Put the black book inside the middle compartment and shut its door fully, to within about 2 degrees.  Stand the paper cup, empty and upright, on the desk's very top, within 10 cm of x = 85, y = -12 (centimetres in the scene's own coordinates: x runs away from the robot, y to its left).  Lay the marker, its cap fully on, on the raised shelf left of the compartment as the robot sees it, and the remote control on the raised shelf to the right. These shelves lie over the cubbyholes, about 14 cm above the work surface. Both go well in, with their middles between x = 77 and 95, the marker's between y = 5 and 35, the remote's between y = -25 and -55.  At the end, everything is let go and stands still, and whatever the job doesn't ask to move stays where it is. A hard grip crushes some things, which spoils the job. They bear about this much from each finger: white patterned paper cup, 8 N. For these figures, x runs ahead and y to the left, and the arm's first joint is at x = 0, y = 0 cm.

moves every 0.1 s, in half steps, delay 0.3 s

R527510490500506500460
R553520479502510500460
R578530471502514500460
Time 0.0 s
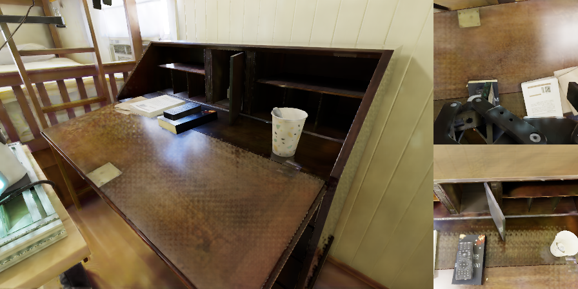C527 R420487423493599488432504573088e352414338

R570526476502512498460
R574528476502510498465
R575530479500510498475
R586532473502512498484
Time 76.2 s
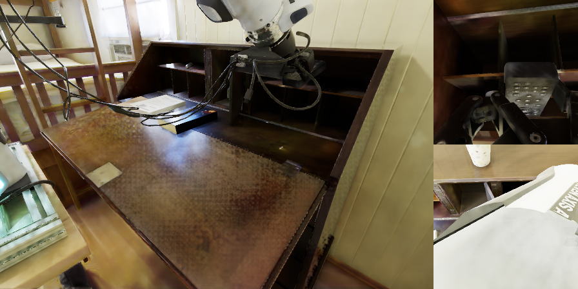C527 R557528405559565548436501577059e417435376

R552510529
R547510525
R545508521
R541508519
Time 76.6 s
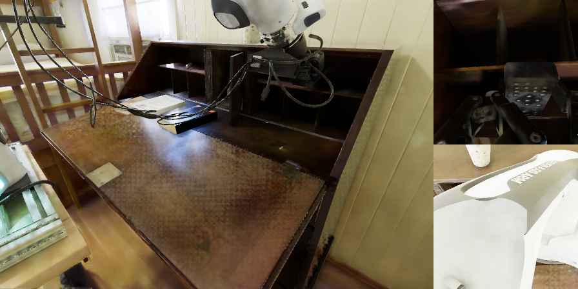C527 R566530413559565548436501576059e423443381

R535506510
R530508506
R526508504
R524508501
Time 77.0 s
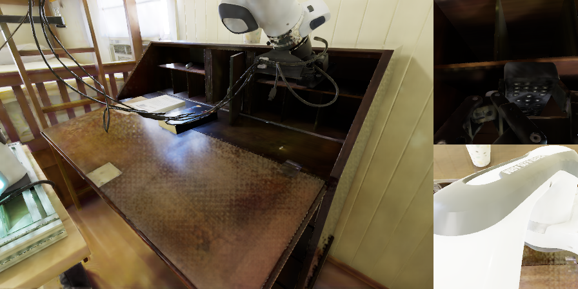C527 R571531417559565548436501576059e426448383

R524508501
R522508501
R518506497
R516504495
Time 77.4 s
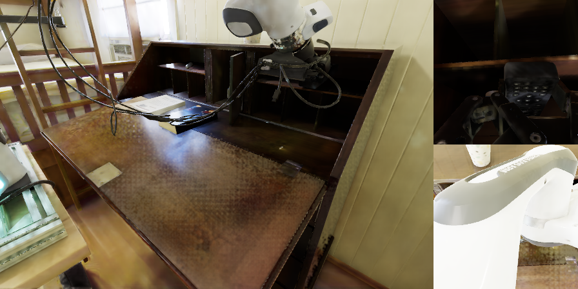C527 R573532419559565548436502576059e427452384

R512502493
R511502491
R509502491500504504522
R509502491500504504522
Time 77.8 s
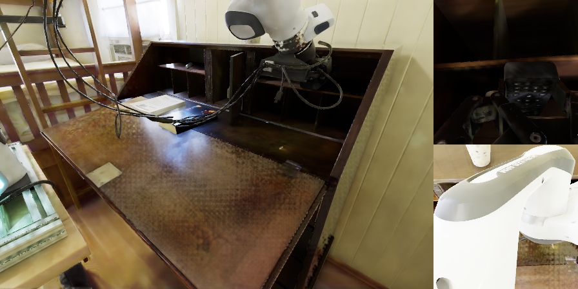C527 R575533420559565548436502577059e429454384

R506502492502504504522
R504502494502502504515
R502504498500502502506
hold
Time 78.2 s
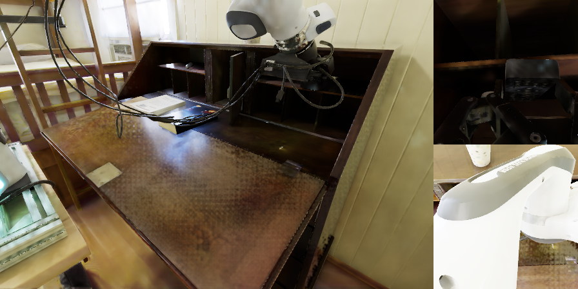C527 R576533419559565548436501577071e429454384

hold
hold
hold
hold
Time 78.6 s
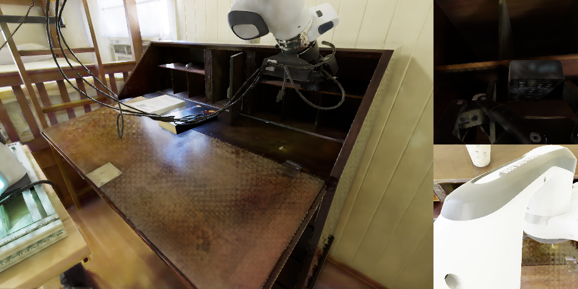C527 R576533419559566547437500578081e430455384

hold
hold
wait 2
R498498496
R498498496
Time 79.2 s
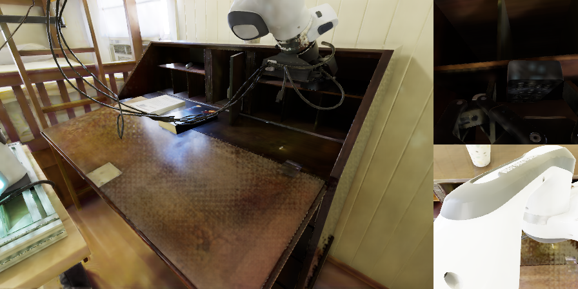C527 R576534419558566548437500578081e430455384

R498498496
hold
hold
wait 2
R473494480
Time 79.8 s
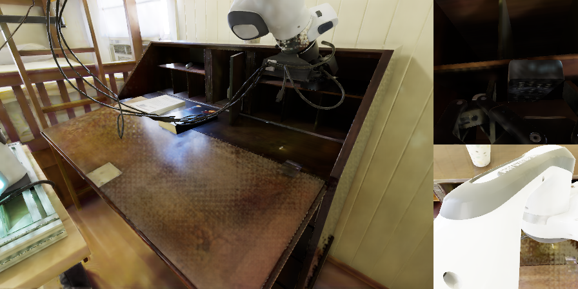C527 R576533419559566547437501578081e429455384

R452488463
R427484447
R409480440
R403478442
R391484453502496504490
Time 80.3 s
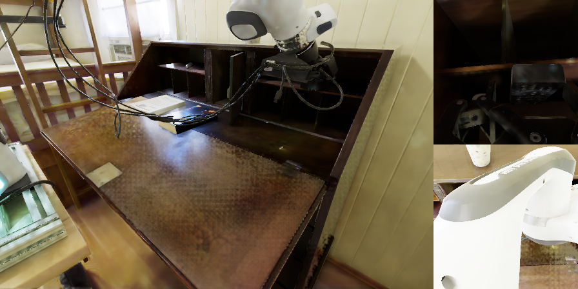C527 R575534416559566546438501579081e428453384

R380490467502496506490
R375494478500498508493
R372498488499498510500
R370498496497498512500
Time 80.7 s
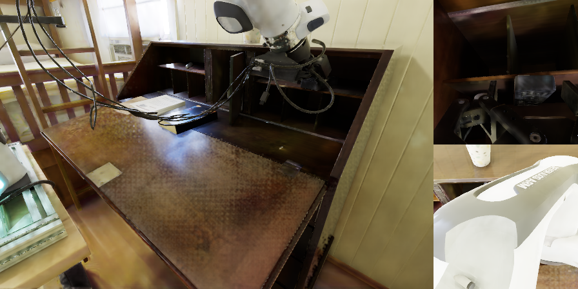C527 R565533407559567545439500579074e423443381

R370500498497498514500
R398498500497498510500
R398496498499500512500
R396498496499500514500
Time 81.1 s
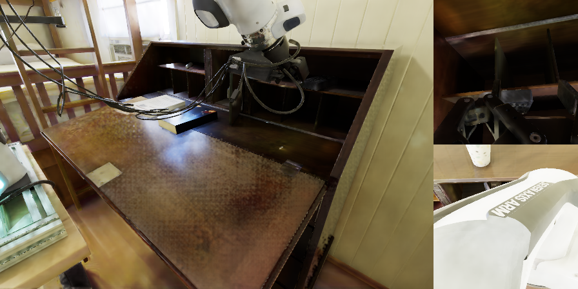C527 R551534405556571543440498580071e415434378

R386500495499502516500
R408496498499502512500
R404498504499500514500
R399500506497500514500
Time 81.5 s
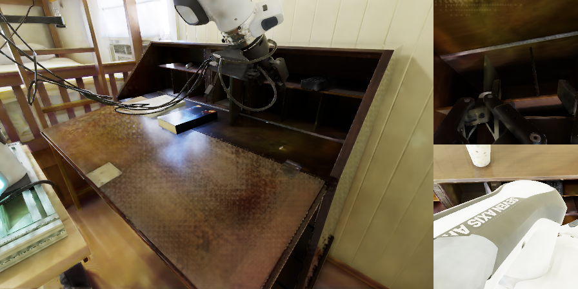C527 R538535404552575541441496581071e408428376

R395502508497500516500
R391506515497500516500
R388508523495500516500
R402506524495498514500
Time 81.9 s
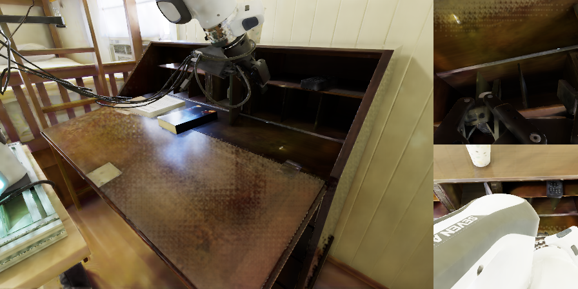C527 R527536404547579539443494582071e402424373

R406510534495496514500
R409514543493496514500
R424514537493496512500
R431518548491494509500
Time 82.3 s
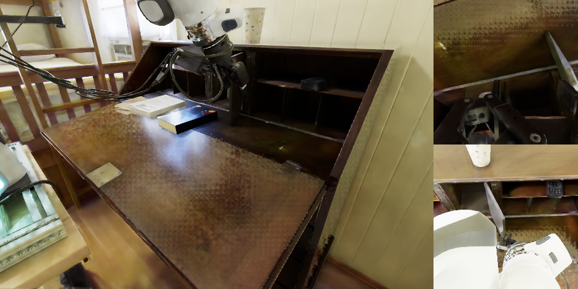C527 R513539407541584536443493582071e396420371

R436522556491492509500
R445520553491492509500
R454524559489490509500
R462530566488490507500
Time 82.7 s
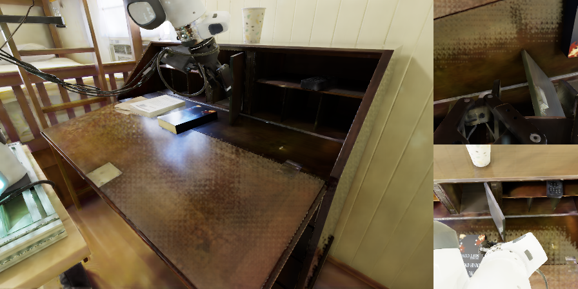C527 R503542414535588533442493581071e393419371

R468536568488490507500
R473544577487488509500
R481546583485486509500e521528555
R491544584485486509500e522532559
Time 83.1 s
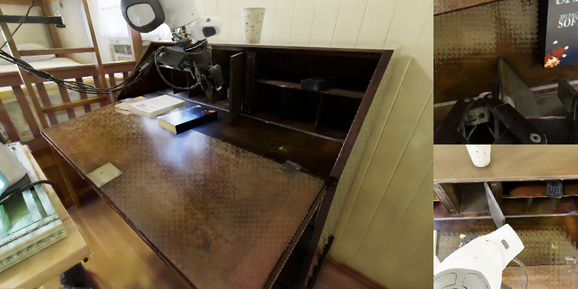C527 R496545424530590530438495578071e391419374

R498536568488490507500
R500534560490492507500
R499530552492492508500
R497526550492492508500
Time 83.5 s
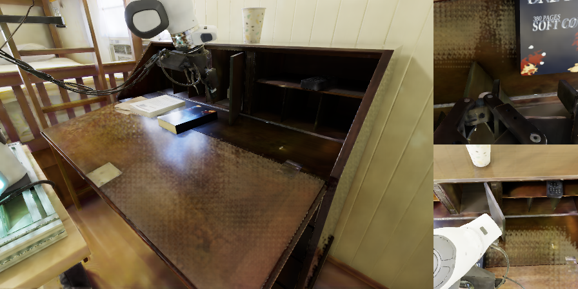C527 R492550435526593526433498574071e392422380

R497524546494494508500
R498520540494494508500
R498518532494496508500
R498516528496496508500
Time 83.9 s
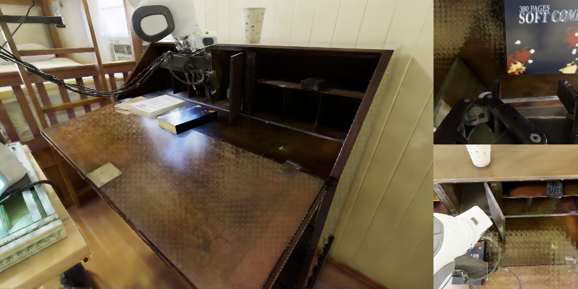C527 R491554442524594523431500572071e393425385

R498516526496496508500
R499514524496496506500
R499514524496496506500
R497512520496496506500
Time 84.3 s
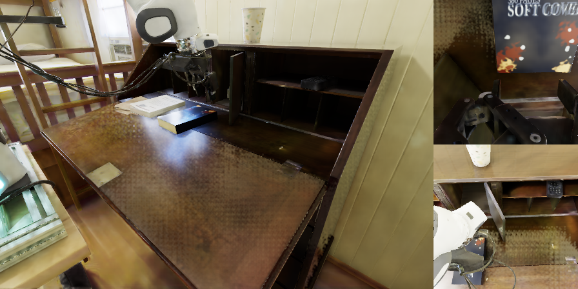C527 R490556446522595522429501571071e394427388

R497510516496498506500
R499508510498498506500
R500508508498500506500
R500506506498500506500
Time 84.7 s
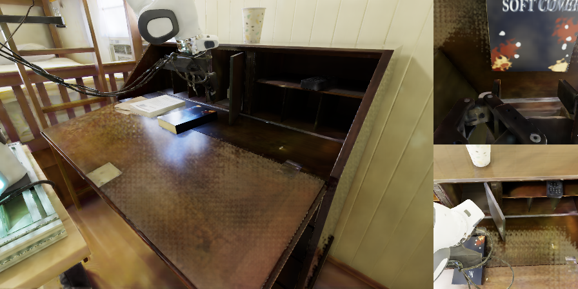C527 R490556448522595521428501569071e394428390

R500506506498500506500
R502506504
R504504502
R502504500
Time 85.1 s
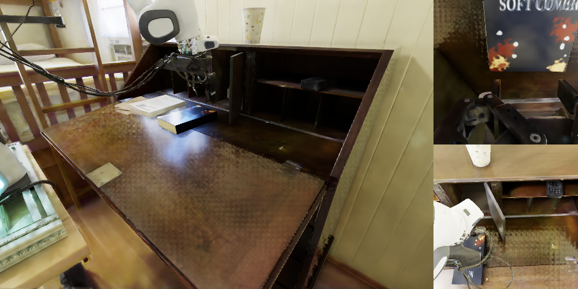C527 R490557449521596520428501569071e394428391

hold
hold
hold
hold
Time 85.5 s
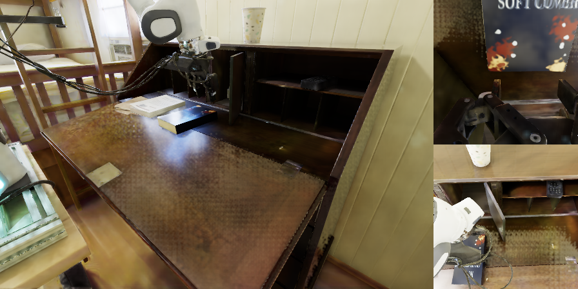C527 R490558450520596520428501569071e395429392

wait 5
R513518515
R528540530500498500500
R526540530
R530556534
R528566536
R518564527502494500500
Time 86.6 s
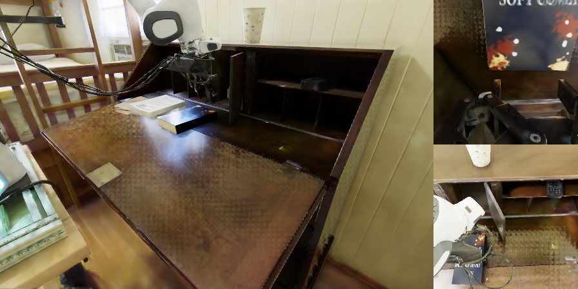C527 R491559451520596519428501569071e396430393

R507562518504492500500
R492544506504486498500
R482524497504484496500
R476508495504482496500
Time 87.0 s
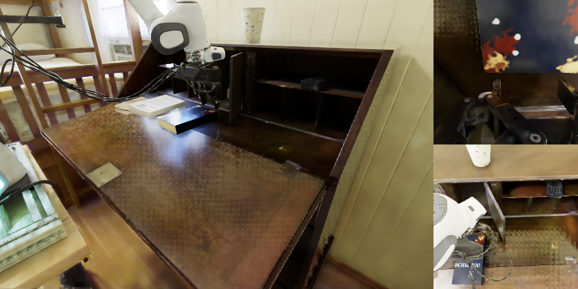C527 R493567454518597518428501569071e400436397

R478500493504486496500
R473500488504486496500
R469498486504486496500
R465498482502484496500
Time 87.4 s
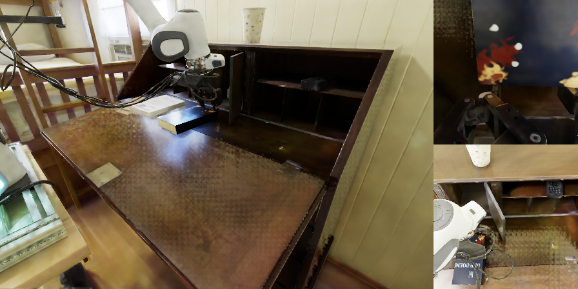C527 R492571454516597519424500565071e402438398

R461496480502484498500
R461496480502484498500
R463496480502486498500
R469496482504488496500
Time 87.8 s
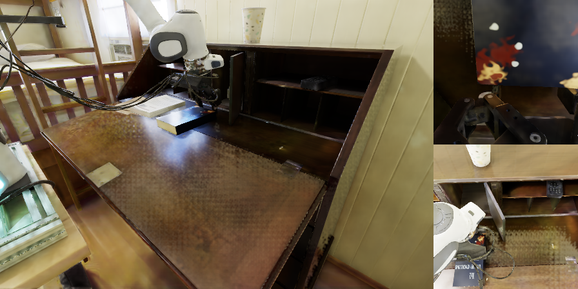C527 R491572454516597521421500561071e402437397

R475496484504492496500
R479496487504494496500
R483496487502494496500
R483496487502496496500
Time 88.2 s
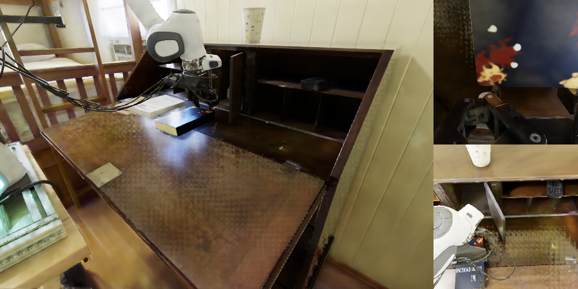C527 R488572453515597521418500557071e402436396

R485496489
R485496489
R489496491
R494498496
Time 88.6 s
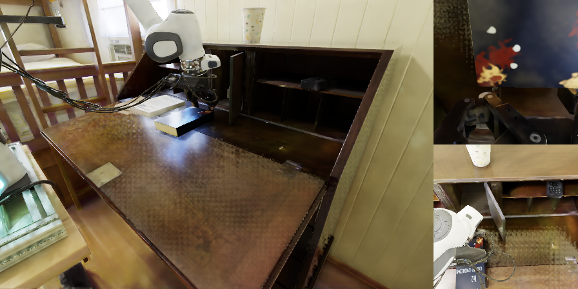C527 R487572452515596522418500557071e402435395

hold
hold
R504500502
R504500504
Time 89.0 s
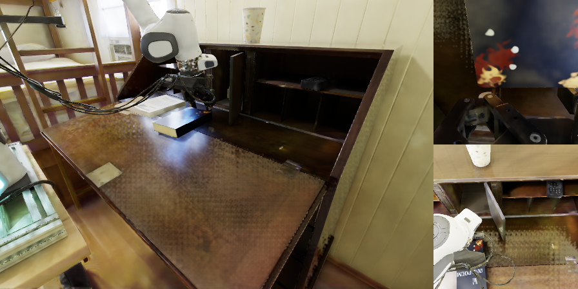C527 R485571451516596523417500555071e401434394

R504500504
R504500504
R504500504
R504500504
R504500504
R504500504
R513484511
R523466519
R519432511502502502490
R508402496504504504490
R490412463511516509493
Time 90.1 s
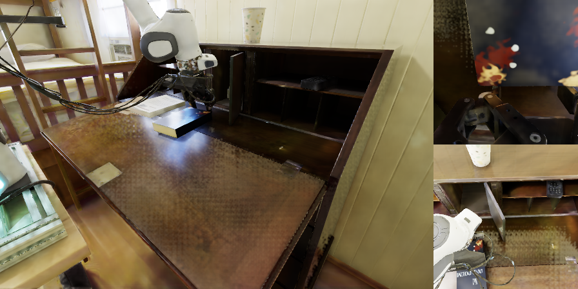C527 R486571451516596523417501555071e401433393

R474430434519524513500
R464464434515522515500
R457482419519522515500
R453488417523524515500
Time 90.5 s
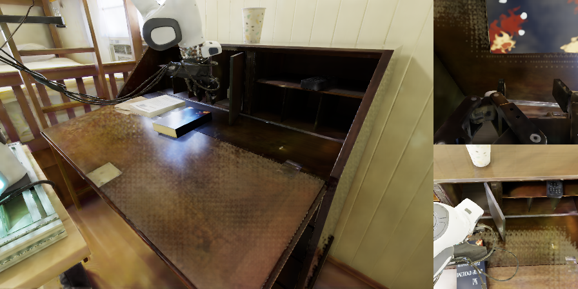C527 R490559452518595527419499558061e399430390

R458492433521518511500
R460486425523522509500
R461482421525524510500
R466484438520520507500
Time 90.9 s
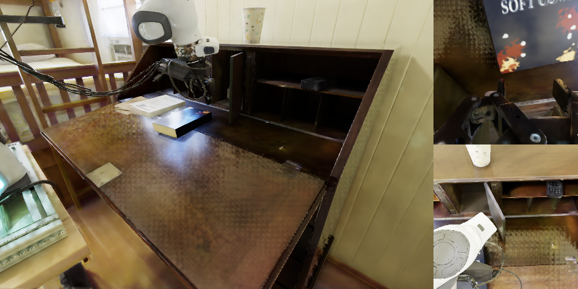C527 R487556441516592535428486568061e396424381

R464482434523522509500
R458482433527524512500
R452484433533528516500
R448484431535530518500
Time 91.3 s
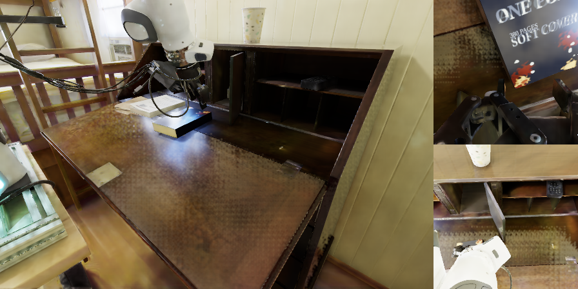C527 R484555430518588543439475575061e395421374

R448482437537532518500
R447482443537534518500
R445484453537534518500
R442486460537534520500
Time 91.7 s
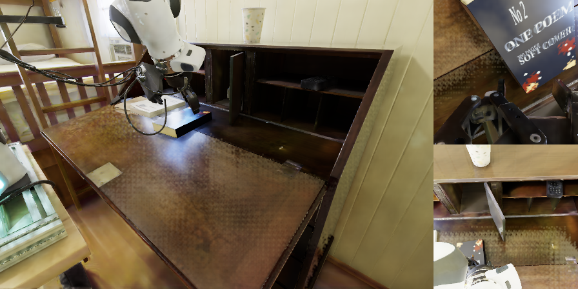C527 R479555420520583552454461580061e392418368

R442490470537534520500
R443490475535534520500
R443492477535534520500
R445492479537534520500
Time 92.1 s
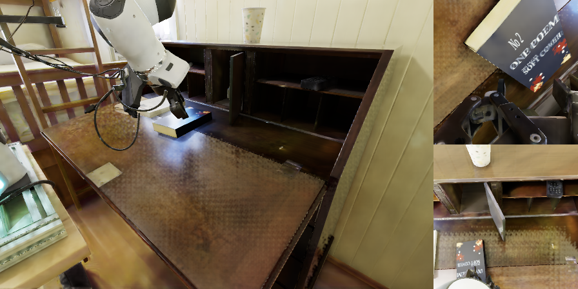C527 R474555413523576561472446579061e389416362

R445492479537534522500
R447492477537536522500
R447492477537538522500
R447492479539538522500
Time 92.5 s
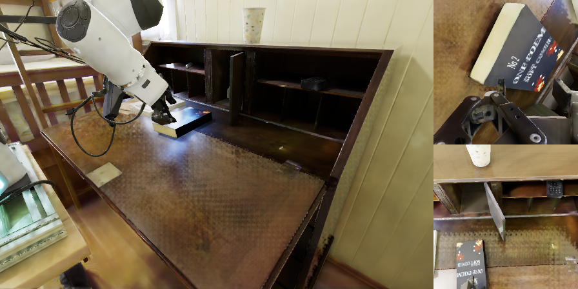C527 R465555409528568568495430572061e386415358

R453504481539534518500
R459518481539530512500
R471538482534522504500
R481554483528514498500
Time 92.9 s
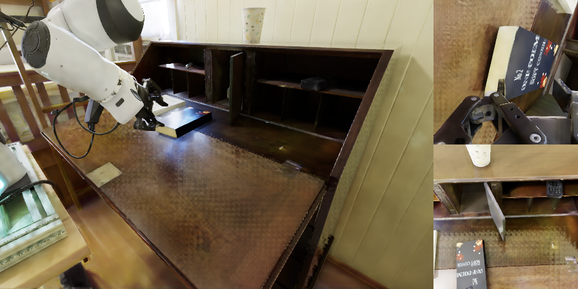C527 R459557405534560573514420559061e385414355

R489564481520510495500
R497558486512506497500
R504550496508504498500
R512538507508502498500
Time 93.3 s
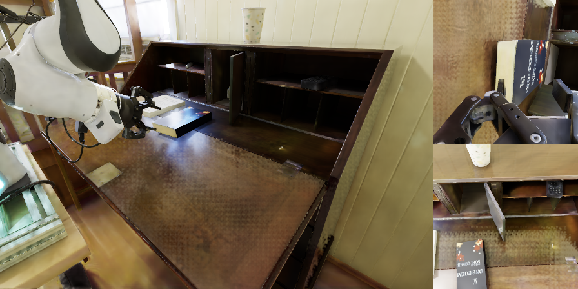C527 R454559403542547578521412542061e390416356

R517526511508500496500
R519520515
R517516517
R517512521e521514511
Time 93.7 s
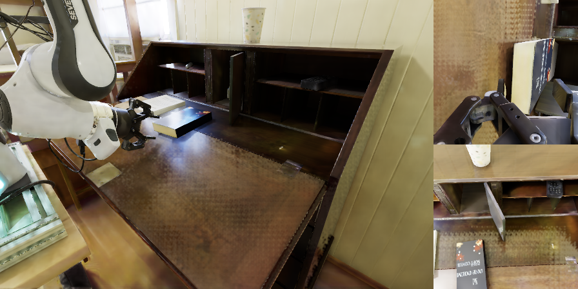C527 R453565403545542578520409537061e400420361

R515510523e515510509
R515508521
R511510513
R510510507
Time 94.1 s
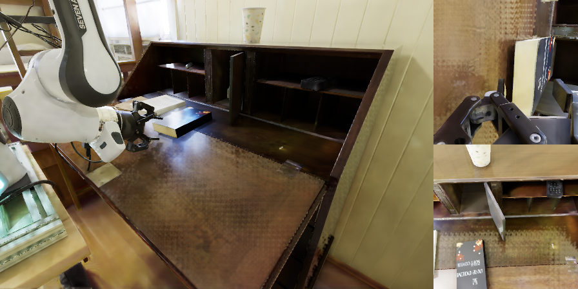C527 R455566405546541579519409536061e404422364

R506512502
R504512500
R504512500
R504512500
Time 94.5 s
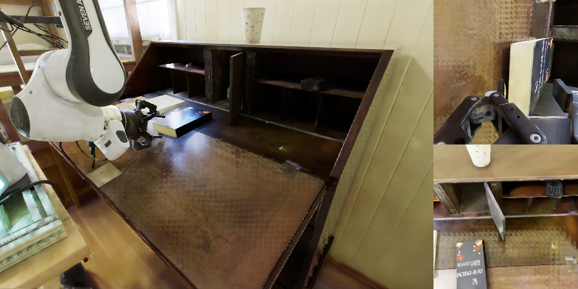C527 R456566407546540580519408535061e404423364

R504510500
R502508502
R500504502
hold
hold
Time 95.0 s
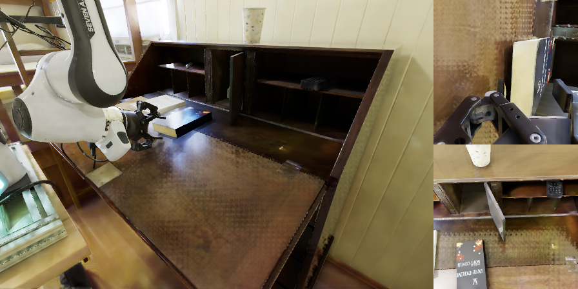C527 R457567407545540579519408536061e405423364

hold
R500496500
R500496500
R500496500
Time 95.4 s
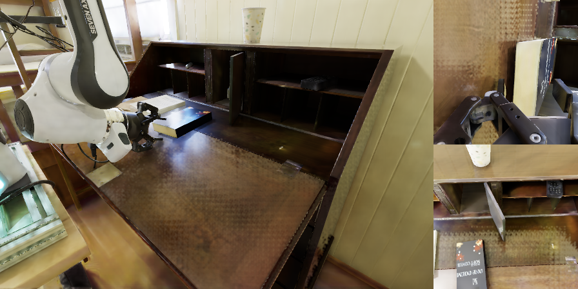C527 R457568407545541580519409536061e406424365

R500496500
R500496500
R500496500
R502498504
R505502510
R507502514
R509504519
R511504521
R511504521
R511504521
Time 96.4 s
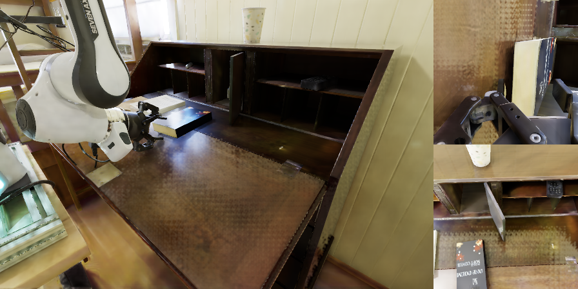C527 R457567408545540580519408535061e406424365

R509506521
R505508514
R501510510
R502510508
